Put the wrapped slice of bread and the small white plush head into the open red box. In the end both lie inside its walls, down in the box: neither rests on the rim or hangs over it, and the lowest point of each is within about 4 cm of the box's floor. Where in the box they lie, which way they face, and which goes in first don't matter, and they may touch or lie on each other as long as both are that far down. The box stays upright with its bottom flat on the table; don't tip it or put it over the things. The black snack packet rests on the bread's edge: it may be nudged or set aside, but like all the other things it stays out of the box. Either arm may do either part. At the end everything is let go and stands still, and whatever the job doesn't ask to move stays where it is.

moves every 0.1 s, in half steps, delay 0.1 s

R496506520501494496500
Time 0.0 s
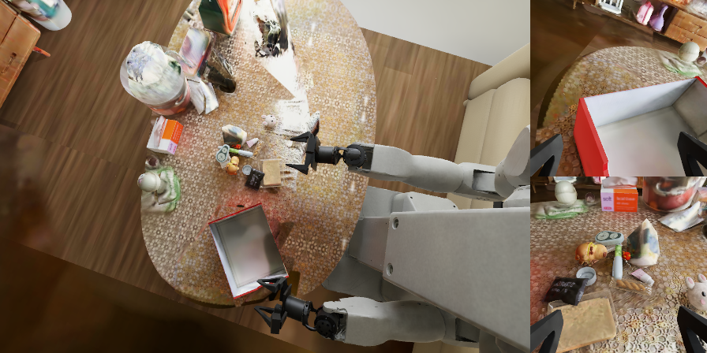C581 R520711304409538517518499598089e675698270 L494708189409535521510470595090e652698178

R491516539500490490500
R483524580502482480500
R475532601503476474500
R469536624503470470500e446500683
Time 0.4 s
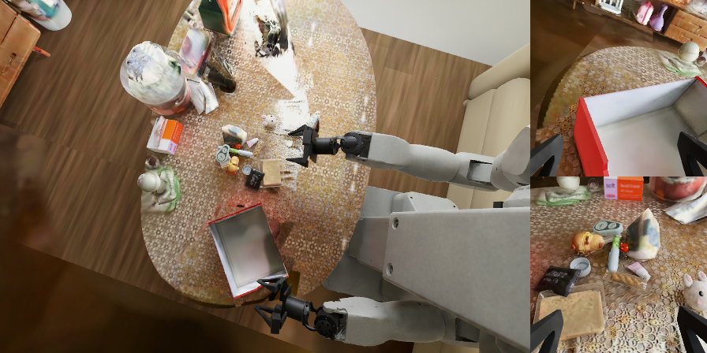C581 R519714312411546508509500600089e672699280 L494708189409535521510470595090e652698178

R468540642504466466500e437480710
R467544648503462464500e430462723
R466548663503460460500e422442736
R469540657503464462500e424434716
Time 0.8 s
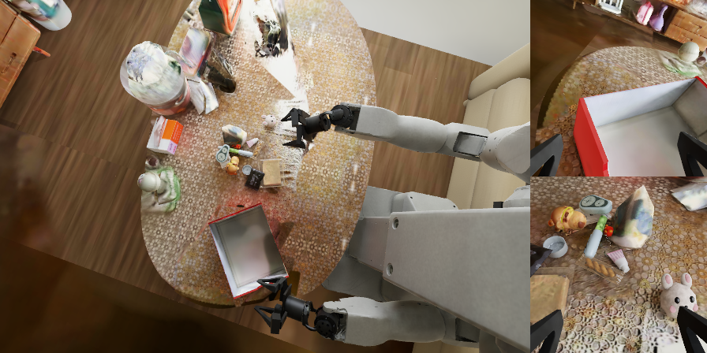C581 R516720326419558494492499600089e665698304 L494708189409535521510470595090e652698178

R472532653504468466500e425430698
R479518626505476474500e441440654
R484508597504486480500e455454610
R490502563504492489500e472470566
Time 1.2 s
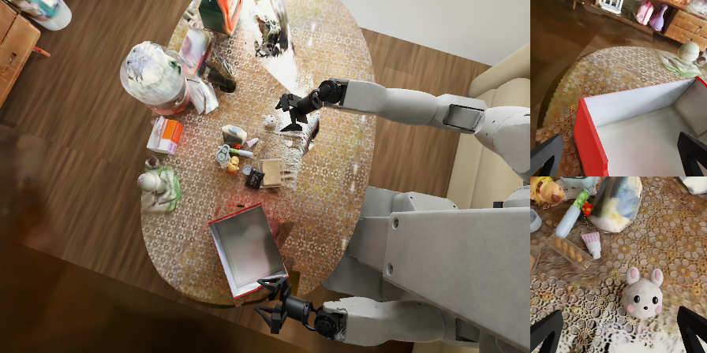C581 R513725342429568484479500598089e658692325 L494708189409535521510470595090e652698178

R493498529
hold
R502510490
R500506498
